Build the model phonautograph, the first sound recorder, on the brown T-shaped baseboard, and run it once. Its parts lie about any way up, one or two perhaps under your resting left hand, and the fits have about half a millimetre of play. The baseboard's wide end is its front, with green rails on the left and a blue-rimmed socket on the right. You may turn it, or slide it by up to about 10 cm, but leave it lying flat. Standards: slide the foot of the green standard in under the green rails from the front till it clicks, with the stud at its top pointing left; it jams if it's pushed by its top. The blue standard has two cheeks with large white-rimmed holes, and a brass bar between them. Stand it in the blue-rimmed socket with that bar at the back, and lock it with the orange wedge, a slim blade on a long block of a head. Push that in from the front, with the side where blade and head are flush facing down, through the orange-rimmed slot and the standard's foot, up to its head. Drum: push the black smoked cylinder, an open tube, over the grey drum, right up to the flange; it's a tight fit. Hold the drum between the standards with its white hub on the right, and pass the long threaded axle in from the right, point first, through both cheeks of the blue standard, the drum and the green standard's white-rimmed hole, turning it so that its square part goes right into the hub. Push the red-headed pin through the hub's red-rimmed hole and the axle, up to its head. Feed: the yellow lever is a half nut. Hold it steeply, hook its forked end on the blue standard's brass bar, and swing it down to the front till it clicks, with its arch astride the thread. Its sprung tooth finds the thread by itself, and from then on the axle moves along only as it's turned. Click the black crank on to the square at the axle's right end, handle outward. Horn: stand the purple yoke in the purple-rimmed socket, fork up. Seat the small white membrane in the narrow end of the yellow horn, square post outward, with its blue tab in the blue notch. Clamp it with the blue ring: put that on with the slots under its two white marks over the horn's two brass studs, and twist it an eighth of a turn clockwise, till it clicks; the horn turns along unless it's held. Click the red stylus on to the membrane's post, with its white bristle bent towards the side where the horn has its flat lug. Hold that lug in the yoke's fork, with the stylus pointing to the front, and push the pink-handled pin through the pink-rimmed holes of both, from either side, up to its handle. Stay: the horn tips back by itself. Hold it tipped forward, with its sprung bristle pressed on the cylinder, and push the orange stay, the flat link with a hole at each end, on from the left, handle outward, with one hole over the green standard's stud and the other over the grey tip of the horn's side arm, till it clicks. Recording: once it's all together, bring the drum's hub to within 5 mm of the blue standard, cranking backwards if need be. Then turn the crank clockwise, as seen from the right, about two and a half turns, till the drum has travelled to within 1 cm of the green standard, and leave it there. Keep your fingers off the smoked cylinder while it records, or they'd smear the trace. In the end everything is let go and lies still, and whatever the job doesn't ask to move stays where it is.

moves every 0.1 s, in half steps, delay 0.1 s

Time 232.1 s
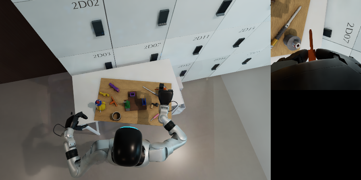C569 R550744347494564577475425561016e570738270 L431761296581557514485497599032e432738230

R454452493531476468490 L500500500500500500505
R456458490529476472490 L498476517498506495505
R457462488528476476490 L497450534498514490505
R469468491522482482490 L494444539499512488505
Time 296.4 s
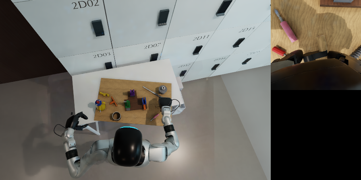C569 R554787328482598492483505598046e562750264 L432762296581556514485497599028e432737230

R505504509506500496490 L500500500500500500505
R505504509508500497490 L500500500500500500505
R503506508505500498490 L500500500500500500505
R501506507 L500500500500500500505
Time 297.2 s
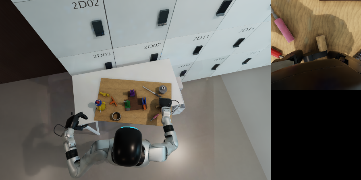C569 R555791328482598492484505599046e561750264 L432762296581556514485497599028e432737230

R500492509505498498490 L500500500500500500505
R500492509505498498490 L500500500500500500505
R501492507 L500500500500500500505
R502492505 L500500500500500500505
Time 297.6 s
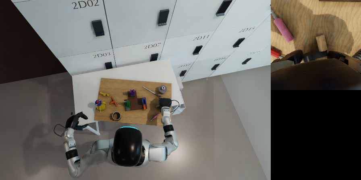C569 R555791329482598493484504599046e561750264 L432762296581556514485497599028e432737230

R502494505 L500500500500500500505
R501496503 L500500500500500500505
R502498501 L500500500500500500505
L500500500500500500505
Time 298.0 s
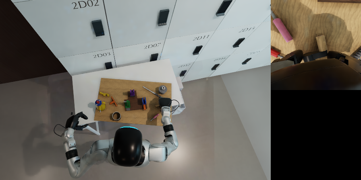C569 R555790329483598494483503599046e561750264 L432762296581556514485497599028e432737230

L500500500500500500505
L500500500500500500505
R502506501 L500500500500500500505
R502512501 L500500500500500500505
R504516502 L500500500500500500505
R497512501 L500500500500500500505
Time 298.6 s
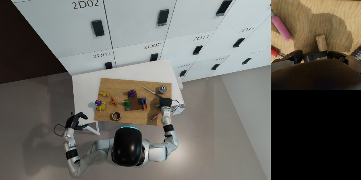C569 R555791329483598495484502599046e561750264 L432762296581556514485497599028e432737230

R496508500 L500500500500500500505
R495508497 L500500500500500500505
R500500500500500500490 L500500500500500500505
L500500500500500500505
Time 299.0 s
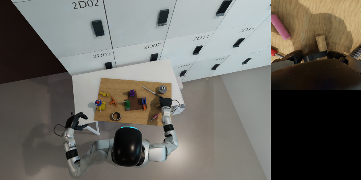C569 R556791330484599496483501599046e561750264 L432762296581556514485497599028e432737230

L500500500500500500505
L500500500500500500505
R498502499500500500519 L500500500500500500505
R498502499500500500519 L500500500500500500505
R498502499500500500516 L500500500500500500505
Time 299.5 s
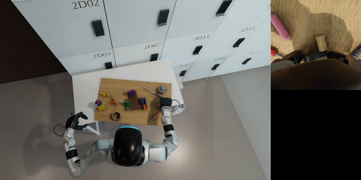C569 R556791330484599496483501599048e561750264 L432762296581556514485497599028e432737230

R498502499500500500511 L500500500500500500505
R498502499500500500509 L500500500500500500505
R498502499500500500507 L500500500500500500505
R498500499499500502506 L500500500500500500505
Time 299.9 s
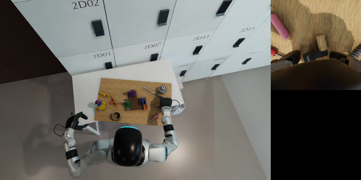C569 R556791330484599496484501599054e561750264 L432762296581556514485497599028e432737230

R498500499499500502506 L500500500500500500505
R498500499499500502506 L500500500500500500505
R498500499499500502506 L500500500500500500505
R498500499499500502506 L500500500500500500505
R500500500499500502505 L500500500500500500505
R500500500500500500505 L500500500500500500505
R504480502500500500505 L500500500500500500505
R505460503500500500505 L500500500500500500505
R511438510502504501505 L500500500500500500505
R517428515504508502505 L500500500500500500505
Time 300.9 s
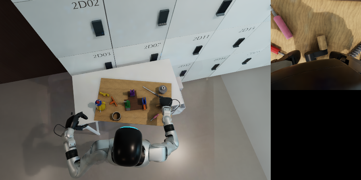C569 R556787330484599495483502599055e562749265 L432762296581556514485497599028e432737230

R523420531511518510505 L500500500500500500505
R525418544517528515505 L500500500500500500505
R527428549519534520500 L500500500500500500505
R525438548519536520500 L500500500500500500505
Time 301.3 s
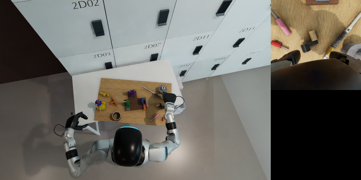C569 R559775335478597503493496600055e563747268 L432762296581556514485497599028e432737230

R524454543517536524495 L500500500500500500505
R523458540517536524495 L500500500500500500505
R522464537519536525491 L500500500500500500505
R520466536519534525492 L500500500500500500505
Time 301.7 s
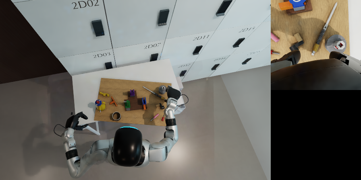C569 R562767343466592518515486598055e561746273 L432762296581556514485497599028e432737230

R520474532516534526488 L500500500500500500505
R518476531516534526491 L500500500500500500505
R517484528515536525491 L500500500500500500505
R515488528515536525494 L500500500500500500505
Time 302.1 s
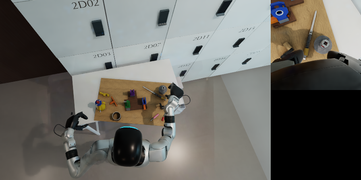C569 R564763348457584534537481591044e557745277 L432762296581556514485497599028e432737230

R514494522513536524500 L500500500500500500505
R514498520510536525500 L500500500500500500505
R507510517506536525500 L500500500500500500505
R506518516504536524500 L500500500500500500505
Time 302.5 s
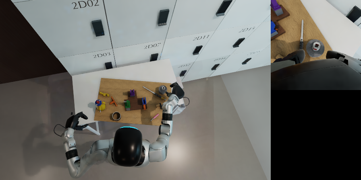C569 R566763352453573549558484580041e552745281 L432762296581556514485497599028e432737230

R498528513503532521500 L500500500500500500505
R496530509501528516500 L500500500500500500505
R491528509498522513500 L500500500500500500505
R494516508499514506500 L500500500500500500505
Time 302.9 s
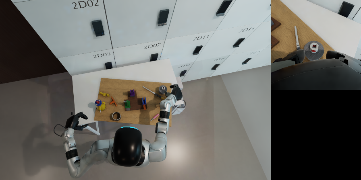C569 R565768353453566559574493567041e547745283 L432762296581556514485497599028e432737230

R494512508499508502500 L500500500500500500505
R492508507500504500500 L500500500500500500505
R488508510 L500500500500500500505
R488506510503500499500 L500500500500500500505
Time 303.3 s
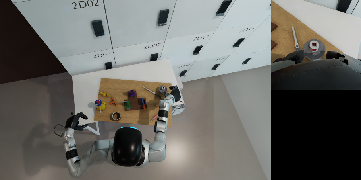C569 R565772353455565561579498561040e545745285 L432762296581556514485497599028e432737230

R488504512503502499500 L500500500500500500505
R488504512 L500500500500500500505
R490502511 L500500500500500500505
R493496510 L500500500500500500505
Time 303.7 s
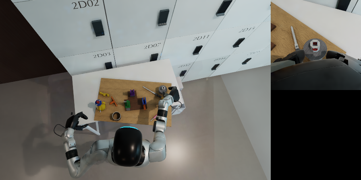C569 R564775354455564562580499559040e544745285 L432762296581556514485497599028e432737230

R493490510
R493488510
R494488508
R493488510
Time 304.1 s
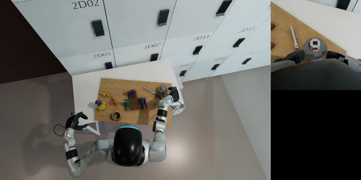C569 R563775354455564562581499559040e544745285 L432762296581556514485497599028e432737230

R495490506
R496494505
R497498501
hold
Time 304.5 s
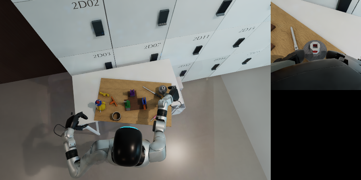C569 R563774355455564562580497560040e544744285 L432762296581556514485497599028e432737230

hold
hold
hold
R495508506
R491514513
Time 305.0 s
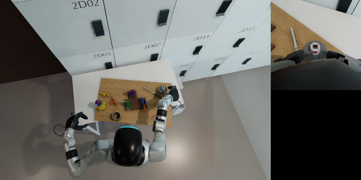C569 R563774355456564562580497560040e543744286 L432762296581556514485497599028e432737230

R488520516
R493516510
R493514505498500504500
R494512508
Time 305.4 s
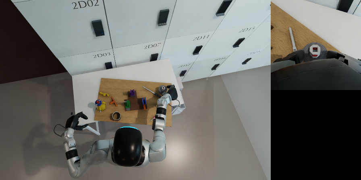C569 R561776357456565562580497560040e543742288 L432762296581556514485497599028e432737230

R493512510
R492512512
R497512510
R499508506
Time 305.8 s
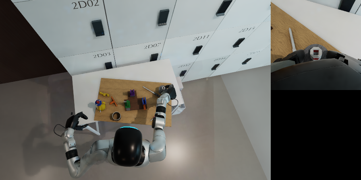C569 R559778359455565562579498561040e542739290 L432762296581556514485497599028e432737230

R503506499
hold
R504498502
hold
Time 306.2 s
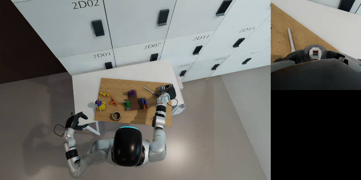C569 R559779360455565562580497560040e543737291 L432762296581556514485497599028e432737230

hold
R504498500
R504496502
R502496501
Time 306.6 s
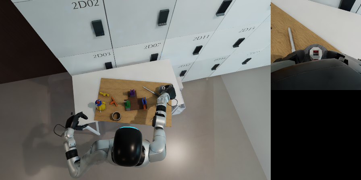C569 R559779360455564562580498561040e543737291 L432762296581556514485497599028e432737230

hold
hold
hold
hold
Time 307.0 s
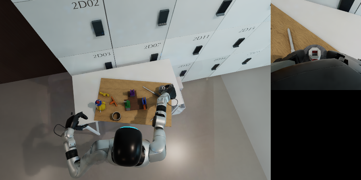C569 R559779360455564562580498560040e543737291 L432762296581556514485497599028e432737230

R498502499498500499461
R500502500498500499461
R500502500498500499474
R500502500500500500482
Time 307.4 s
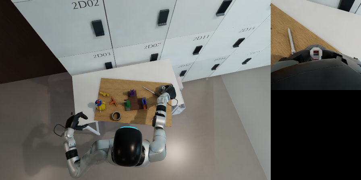C569 R559779360455565562580498560021e543737291 L432762296581556514485497599029e432737230

R501502498500500500482
R501500498500500500482
hold
hold
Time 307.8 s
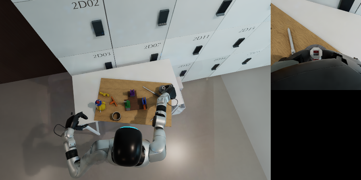C569 R559779360455565562580498560021e543737291 L432762296581556514485497599029e432737230

hold
hold
R501482498
R504462493
R507450499502488496490
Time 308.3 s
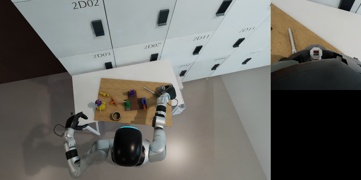C569 R559778359454565561580500560021e543738290 L432762296581556514485497599029e432737230

R511444510505474494490
R498454513508462497490
R482464509508456502490
R471466504508454502490
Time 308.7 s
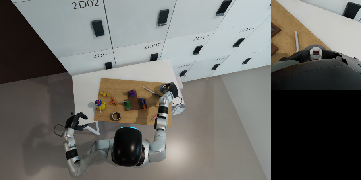C569 R559771359445563554570499572021e546740288 L432762296581556514485497599029e432737230

R471466499507454504490
R469470491507454504490
R470472488505454503490
R467476482504454500490
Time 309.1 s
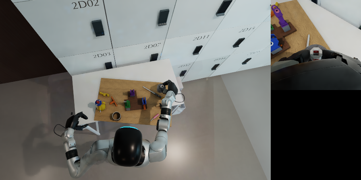C569 R554768358431561538547499588021e549741286 L432762296581556514485497599029e432737230

R466478479504454500490
R468482473504454500490
R470484470503454499490
R473488464504454497490
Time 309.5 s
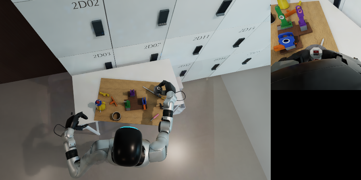C569 R548766353423562517521499598021e552742284 L432762296581556514485497599029e432737230

R472492462502454496490
R474502458503454495490
R473508456504456495490
R485504471505472498490
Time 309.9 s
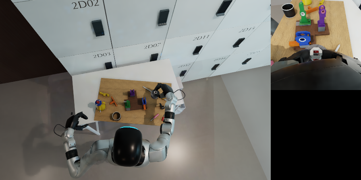C569 R543768346424564494493501600021e555743281 L432762296581556514485497599029e432737230

R487508485505482503490
R490514493505488504490
R492518494505492504490
R496518498505496504490
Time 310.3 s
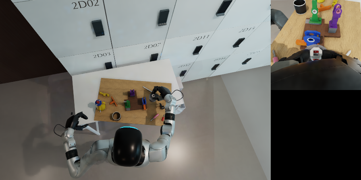C569 R539771342426565484479500598021e556744280 L432762296581556514485497599029e432737230

R501516503
R503514504
R502504505505502504490
R501500507505502504490
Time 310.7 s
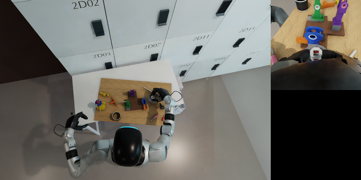C569 R539775341426565483478500597021e555745280 L432762296581556514485497599029e432737230

R503502508505502504490
R503506508505502504490
R504508506505504504490
R502502505
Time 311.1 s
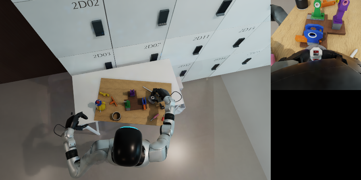C569 R539778341426564483477500597021e555744280 L432762296581556514485497599029e432737230

R501494507
R504494506
R504494506
R505494504
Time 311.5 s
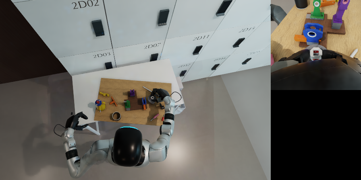C569 R539779341425564483478499598021e555744280 L432762296581556514485497599029e432737230

R504490506
R504490506
R502492505
R501496503
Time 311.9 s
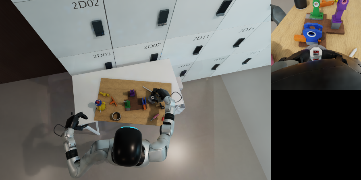C569 R539778341425564485479498598021e555744280 L432762296581556514485497599029e432737230

hold
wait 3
R500504500501498498490
R502512501
R502514501
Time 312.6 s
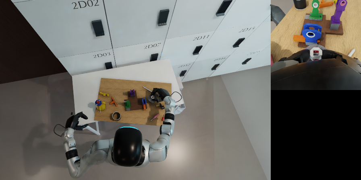C569 R539778342424564486479497598021e555744280 L432762296581556514485497599029e432737230

R501514498
R501510498
R501506498
R501506498
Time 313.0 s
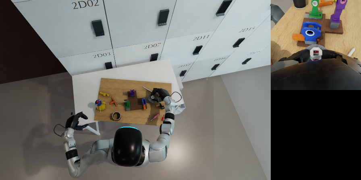C569 R539779342424563486479497598021e554743281 L432762296581556514485497599029e432737230

R501504498
R501504498
R501504498
R501504498
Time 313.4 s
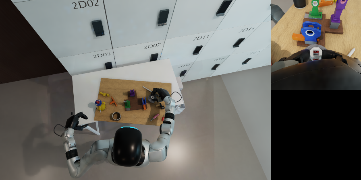C569 R539779342424564486478497598021e554743281 L432762296581556514485497599029e432737230

R501504498
R500500500
hold
hold
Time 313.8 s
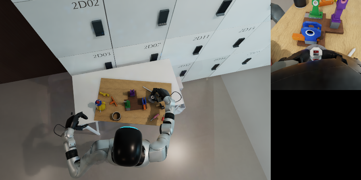C569 R539779342425564485478497597021e554743281 L432762296581556514485497599029e432737230

hold
hold
R498500499500500500518
R498500499500500500518
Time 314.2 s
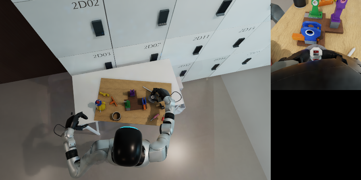C569 R539779342425564485478497598021e554743281 L432762296581556514485497599029e432737230

R498500499502498501515
R499502497500498500510
R501502498499500502508
R500500500500500500507
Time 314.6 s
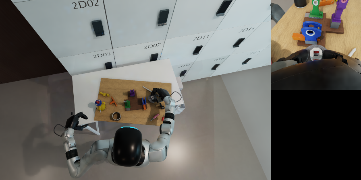C569 R539779342425564485478497597028e554743281 L432762296581556514485497599029e432737230

R500500500500500500506
R500500500500500500506
R500500500500500500506
R500500500500500500505
R500500500500500500505
R500500500500500500505
R516486503500500500505
R532472507500500500505
R532470507504500493505
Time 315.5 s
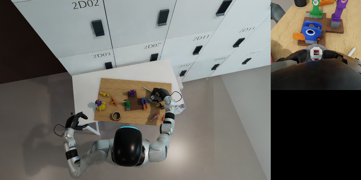C569 R541778342426565484477498597029e555743282 L432762296581556514485497599029e432737230

R522474506504502487505
R505480503509502473506
R502482501508502461506
R497484501510502456506
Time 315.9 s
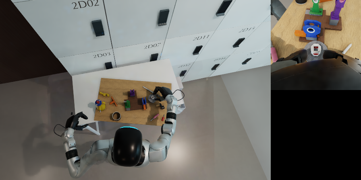C569 R543774343432572486477497597029e557743281 L432762296581556514485497599029e432737230

R496482503511500454506
R499490502507502468505
R500496500503502484505
R503500499500502496505
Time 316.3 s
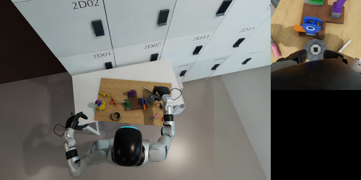C569 R542772343450586490476497597030e557745278 L432762296581556514485497599029e432737230

R503502499500500500505
R503500499500500500505
R503500499500500500505
R504500502500502500505
